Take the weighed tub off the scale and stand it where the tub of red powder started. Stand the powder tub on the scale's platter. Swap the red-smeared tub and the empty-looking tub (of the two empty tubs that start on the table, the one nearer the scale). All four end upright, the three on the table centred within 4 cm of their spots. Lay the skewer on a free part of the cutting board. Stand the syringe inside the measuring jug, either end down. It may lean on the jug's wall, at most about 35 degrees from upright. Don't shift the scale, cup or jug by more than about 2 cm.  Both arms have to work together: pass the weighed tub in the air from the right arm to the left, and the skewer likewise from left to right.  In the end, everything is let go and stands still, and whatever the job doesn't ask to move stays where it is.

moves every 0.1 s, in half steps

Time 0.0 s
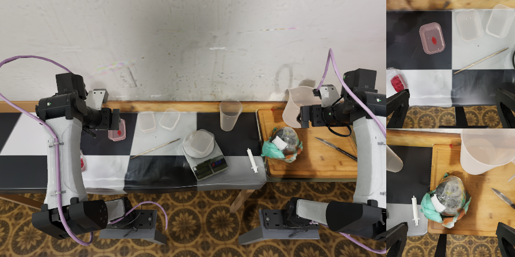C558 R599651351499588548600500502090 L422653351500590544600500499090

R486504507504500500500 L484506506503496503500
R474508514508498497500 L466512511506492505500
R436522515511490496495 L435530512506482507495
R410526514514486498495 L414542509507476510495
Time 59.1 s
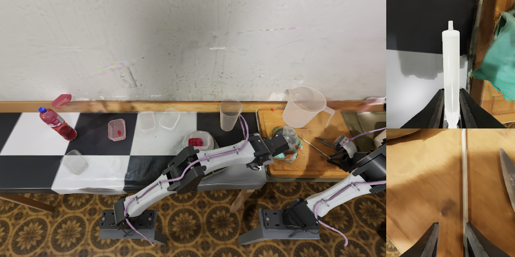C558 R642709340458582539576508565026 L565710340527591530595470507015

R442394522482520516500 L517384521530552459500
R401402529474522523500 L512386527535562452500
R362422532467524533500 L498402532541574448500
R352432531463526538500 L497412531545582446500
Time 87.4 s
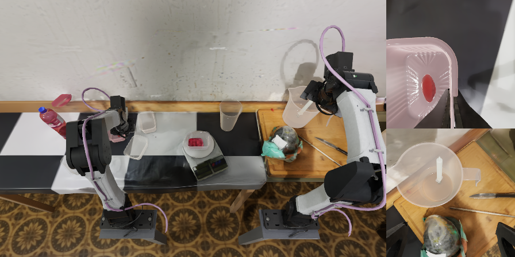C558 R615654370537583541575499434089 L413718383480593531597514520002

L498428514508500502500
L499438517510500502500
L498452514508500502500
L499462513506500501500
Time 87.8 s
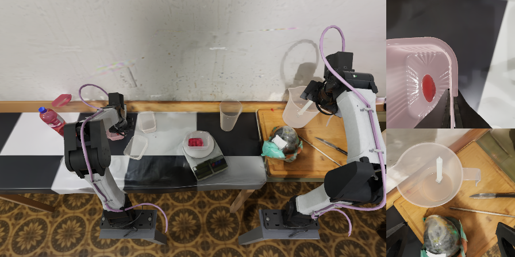C558 R615654370537583541575499434089 L413715383480593532597514520002

L498462514508500502500
L499462517508500502500
L499462517508500502500
L498464514508500502500
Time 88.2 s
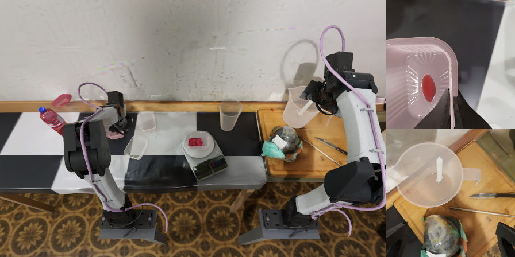C558 R615654370537583541575499434089 L413712385480592533597514520002

L498476508506500501500
L499490502
hold
L500504500
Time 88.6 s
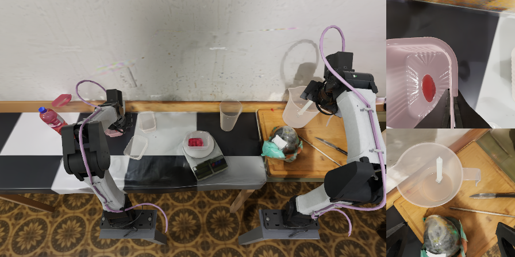C558 R615654370537583541575499434089 L413709385479591535597514521002

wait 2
L500504500
L500504500
L500504500
L500504500
L500504500
L500504500
L500504500
L500504500
L500504500
L500504500
L500504500
L500504500
L506490496497496501500
L511476490496494500500
L544466496496498500500
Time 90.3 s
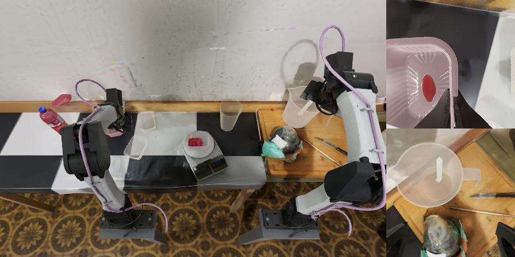C558 R615654370537583541575499434089 L413709385480592534597514521002

L572460500497500501500
L616460507497506501500
L640462507497510501500
L646464507497510503500
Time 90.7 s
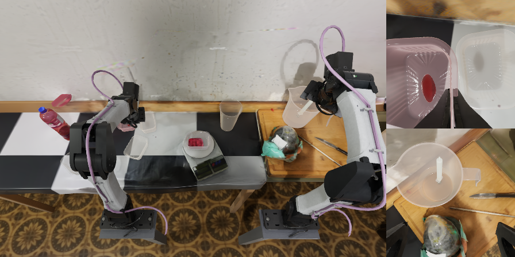C558 R615654370537583541575499434089 L432702389483592536598513513002

L644472507496508505500
L643480510496508505500
L642484512498508504500
L647492525504510502500
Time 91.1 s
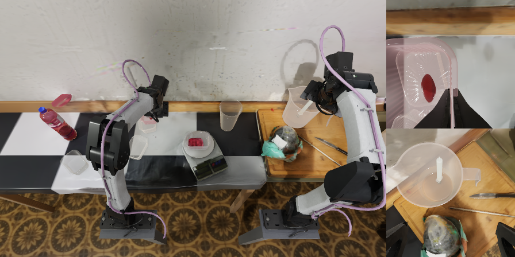C558 R615654370537583541575499434089 L459698394488591539599512502002

L651502536510510498500
L605546521506506501500
L556584502498500504500
L511590490495494506500
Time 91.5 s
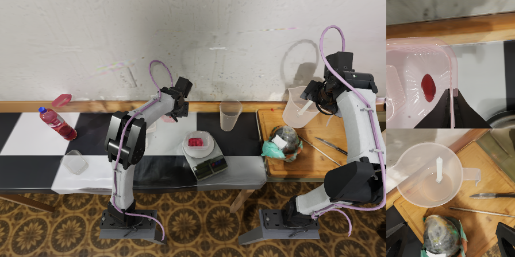C558 R615654370537583541575499434089 L478704397493591542599511494002

L491584491497492507500
L491566491499494506500
L494552495502494505500
L494544495502494505500
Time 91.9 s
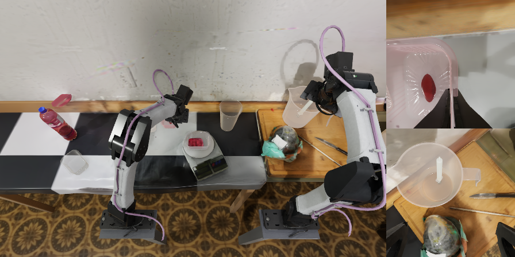C558 R615654370537583541575499434089 L477713396491591539599512494002

L491544491499494506500
L492534490498496505500
L492524490498496505500
L493516490498496504500
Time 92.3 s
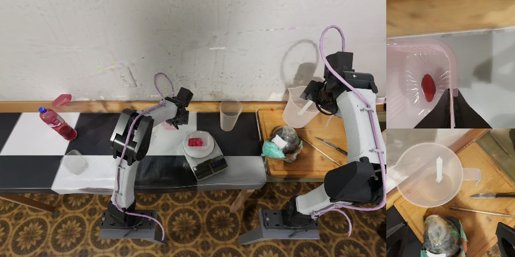C558 R615654370537583541575499434089 L477717396491591540599512495002

L492514488498496504500
L492514488498496505500
L491514487498496505500
L492510488498496504500
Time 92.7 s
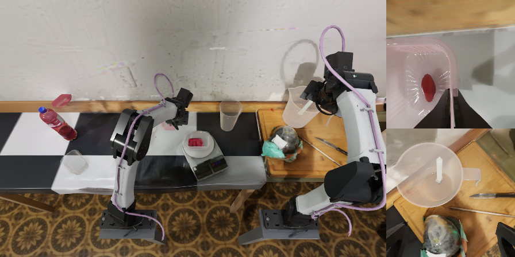C558 R615654370537583541575499434089 L476718396490591539599513496002

L493508490
L497504497
hold
hold
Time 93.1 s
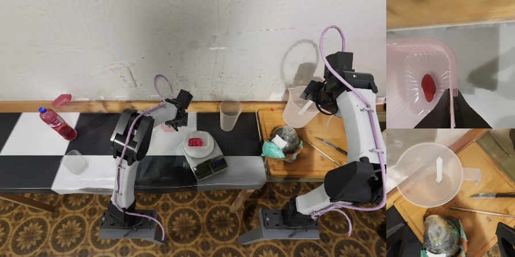C558 R615654370537583541575499434089 L475719395488592538599514497002

hold
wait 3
L502498501500502500531
L502498501500500500531
L502498501500500500519
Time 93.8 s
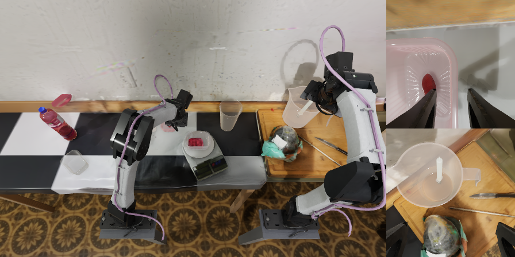C558 R615654370537583541575499434089 L475719395488591539599514497032

hold
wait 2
L500484496497500501500
L499472488494500504500
L502454492497502503500
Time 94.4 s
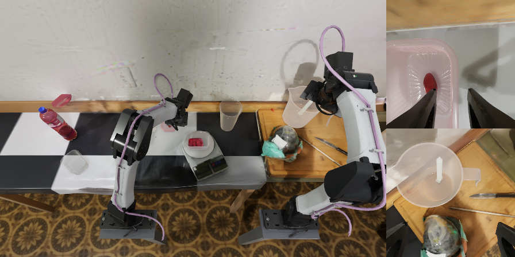C558 R615654370537583541575499434089 L475717395487592538599515497032

L507442494497504501500
L507430490503512499500
L506416487506518496500
L470432446502526496500
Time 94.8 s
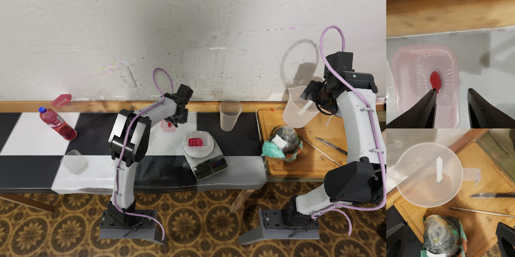C558 R615654370537583541575499434089 L476712395487592538599516495032

L436456409494532499500
L407486372486538502500
L393498374484538501500
L398500381487536499500
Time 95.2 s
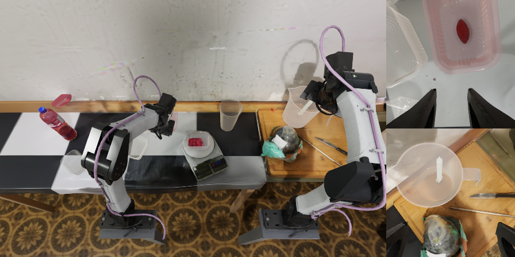C558 R615654370537583541575499434089 L462708377490594533597517482032

L407498387490536498500
L425496404495532496500
L436498418495526496500
L458498443498520495500
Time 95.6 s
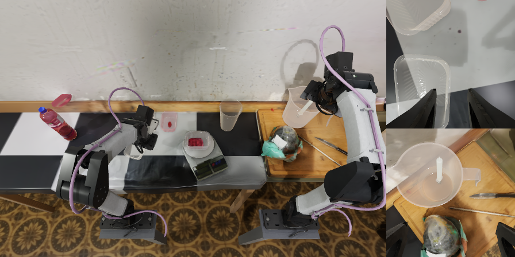C558 R615654370537583541575499434089 L444708359492595529594517471032

L473500459498516495500
L490502473498512495500
L500502480498510495500
L507502485500508496500
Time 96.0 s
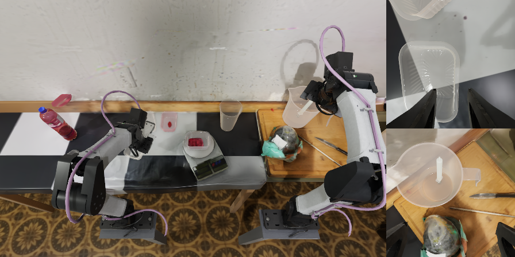C558 R615654370537583541575499434089 L441708357493595529593517467032

L506500487500506496500
L506500487500506496500
L507498490501506494500
L506498492500504496500
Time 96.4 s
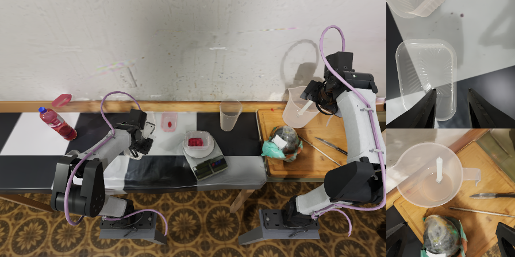C558 R615654370537583541575499434089 L441708356494596529593516466032

L504500495
hold
hold
hold
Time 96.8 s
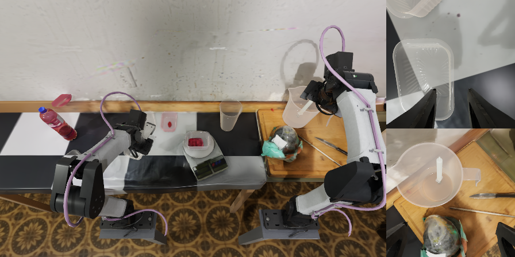C558 R615654370537583541575499434089 L442708355496596529592515465032

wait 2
L495514511504500500500
L493526521509502500500
L492542518507502499500
L493554516
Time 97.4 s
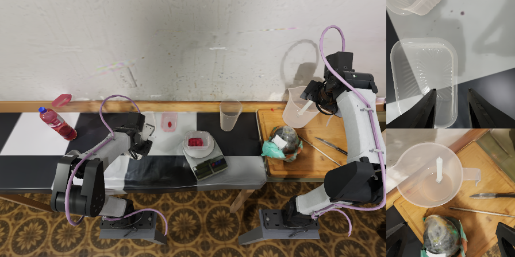C558 R615654370537583541575499434089 L440712356496595530592515465032

L494554508498502499500
L497550503497500501500
L499528506500500500495
L501516507500500500495
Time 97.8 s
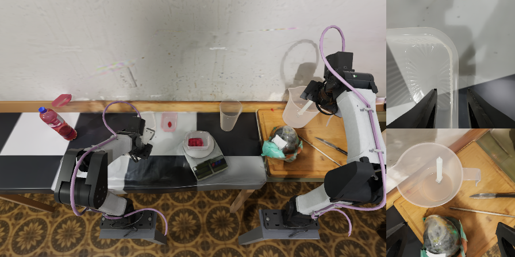C558 R615654370537583541575499434089 L439719355496596528592515465029

L500506509502500501491
L501506507500500500491
L501506507500500500491
L500506504500500500491
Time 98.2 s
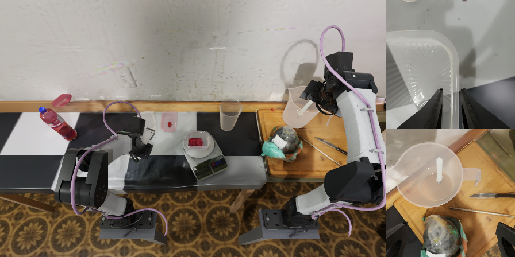C558 R615654370537583541575499434089 L439719355496596529592515465016

L500504504500500500492
L500502504500500500494
L501500503500500500495
L501500503500500500495
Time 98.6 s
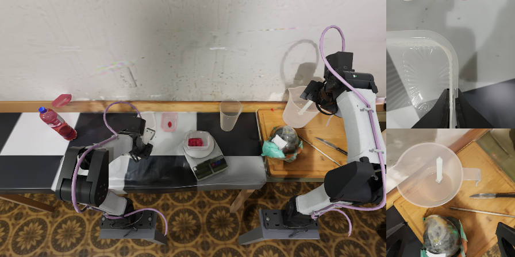C558 R615654370537583541575499434089 L440720355496596528592515465003

L501498503
L501496503
L501496503
L501496503
L499488493497500501500
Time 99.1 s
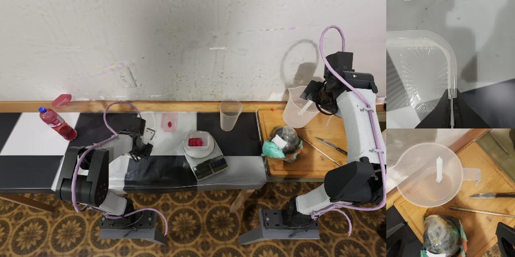C558 R615654370537583541575499434089 L440720355496596528592514465001

L497478483493500501500
L498458490
L500438500500500500500
L500438509507500499500
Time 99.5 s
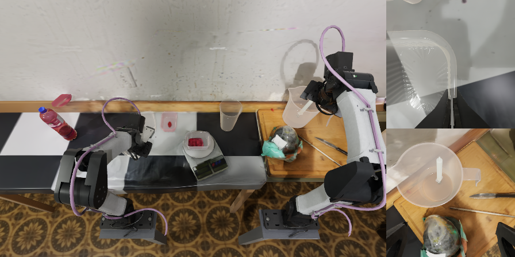C558 R615654370537583541575499434089 L439716355495596526592514464001

L499448506507500499500
L499472497
L498484495
L500488496
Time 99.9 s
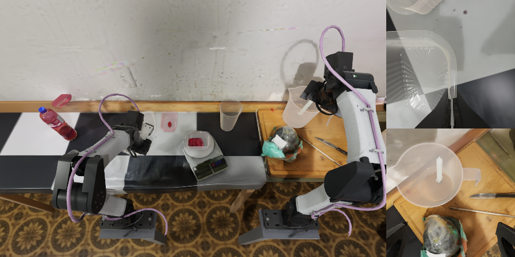C558 R615654370537583541575499434089 L440711356496596528592514465001

L499488497
L500488500
L499488502
L501488503
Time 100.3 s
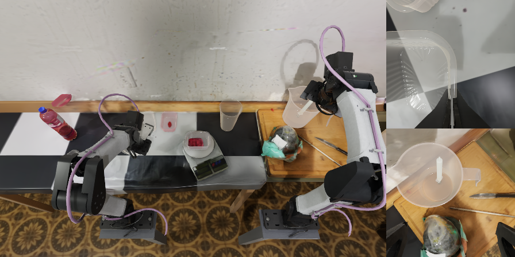C558 R615654370537583541575499434089 L439711356496596528592514465001

L501490503
L500496500
hold
hold
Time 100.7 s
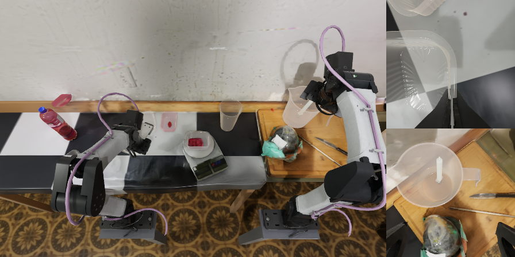C558 R615654370537583541575499434089 L440710356496596529592515465001

hold
L487504505500506500500
L475506511502512501500
L448510522502510501500
L430514534502508501500
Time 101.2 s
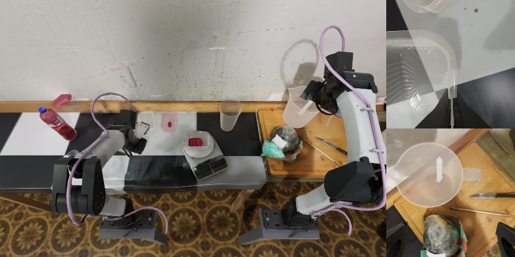C558 R615654370537583541575499434089 L433710357496595529592515464001

L414522558498504499500
L410524582497502501500
L425518597
L441514600504506500500
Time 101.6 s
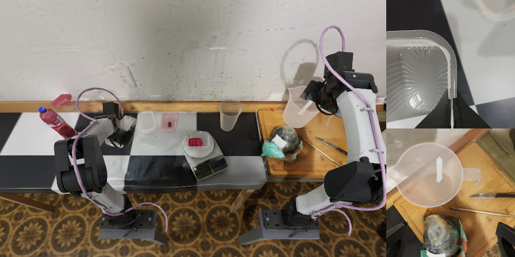C558 R615654370537583541575499434089 L418712369495596527593515466001

L460514583504506500500
L471518568504504500500
L483528543
L489536530
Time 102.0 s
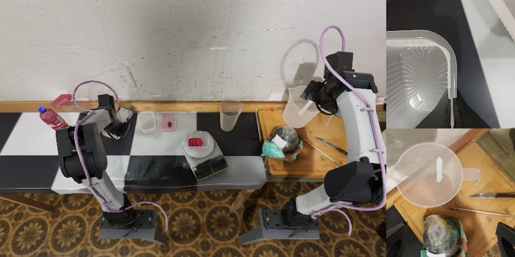C558 R615654370537583541575499434089 L413714379495595530593516466001

L496542514
L499544506497502497500
L501536503
L503530499
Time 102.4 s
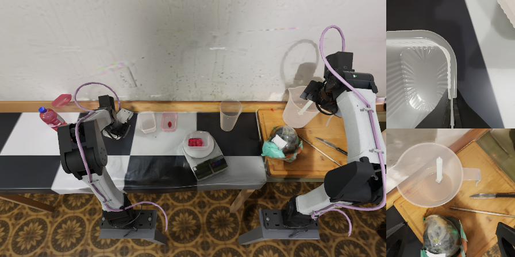C558 R615654370537583541575499434089 L412717380495595530592516465001

L503526497
L504524495
L504526495
L505526494
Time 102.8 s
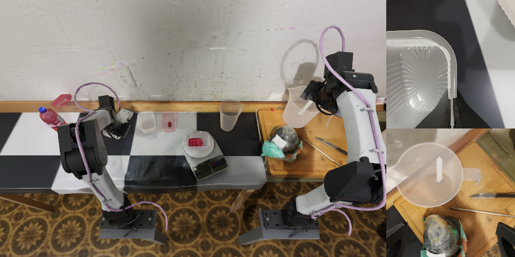C558 R615654370537583541575499434089 L412717381495595530592516465001

L503522493
L503516493
L502508496
hold
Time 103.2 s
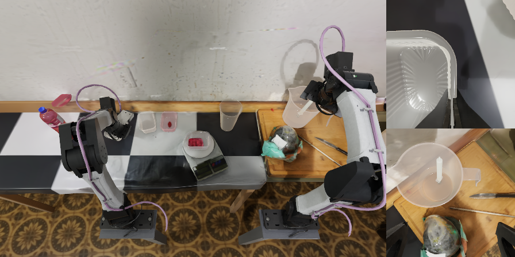C558 R615654370537583541575499434089 L413719380496596529592514465001

hold
hold
hold
L501500498500500500532
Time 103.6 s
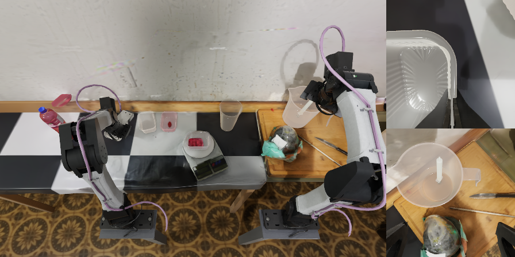C558 R615654370537583541575499434089 L413720380496596529592514465007

L501500498500500500532
L501500498500500500519
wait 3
L504486491496498500500
L507474484492498498500
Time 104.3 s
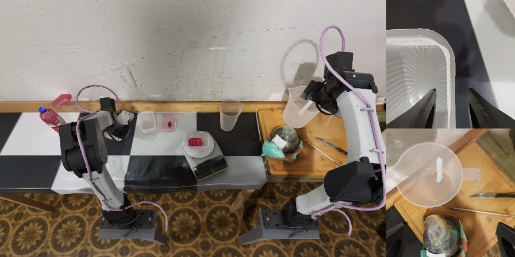C558 R615654370537583541575499434089 L413720379497596528592513464032

L510456483492500498500
L510436492
L513406501507504499506
L514390504516506499506
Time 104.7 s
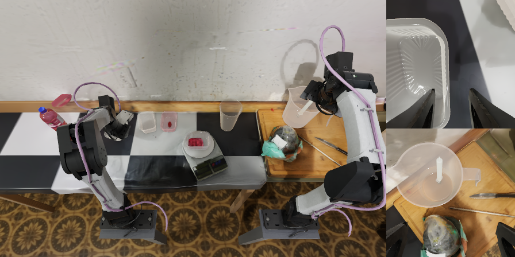C558 R615654370537583541575499434089 L414714377498597525593511464036

L510386465520506496529
L503392431520506494526
L497408411519504493532
L492426411516500494519
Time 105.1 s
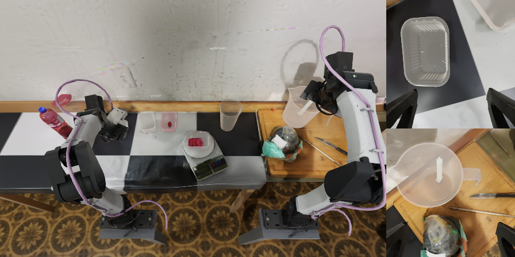C558 R615654370537583541575499434089 L413698368499593536592514465077

L496448437511502494517
L500464456508502497508
L504480477
L507490485
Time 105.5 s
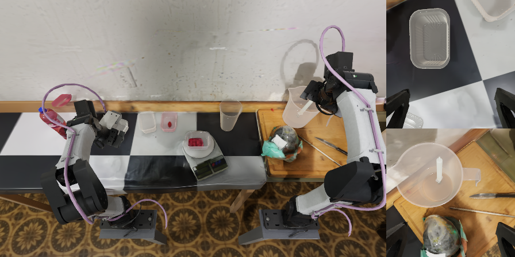C558 R615654370537583541575499434089 L412693361500591540593515466089

L508492493
L505490494
L504490495
L504490495
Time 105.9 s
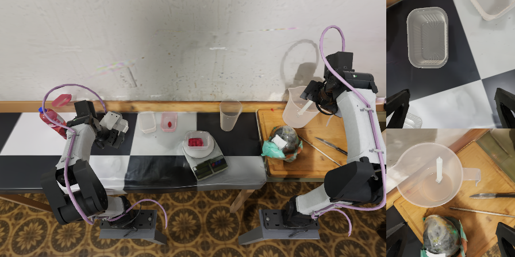C558 R615654370537583541575499434089 L412693361501592540593514465089

L503490497
L503494499
hold
hold
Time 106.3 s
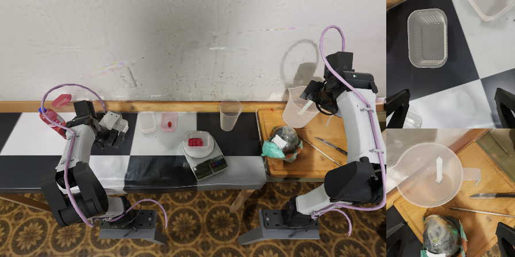C558 R615654370537583541575499434089 L412692360501591541593515465089

hold
hold
hold
hold
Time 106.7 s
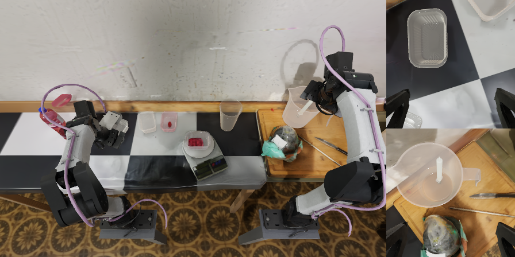C558 R615654370537583541575499434089 L412692360501591541593514465089

hold
hold
hold
hold
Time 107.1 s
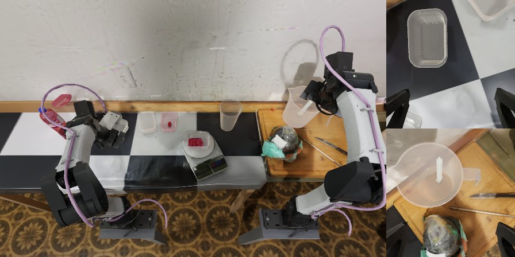C558 R615654370537583541575499434089 L412692360501591541593514465089

hold
hold
hold
hold
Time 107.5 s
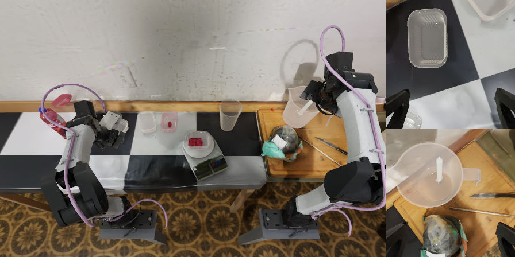C558 R615654370537583541575499434089 L412692360501591541593514465089

done
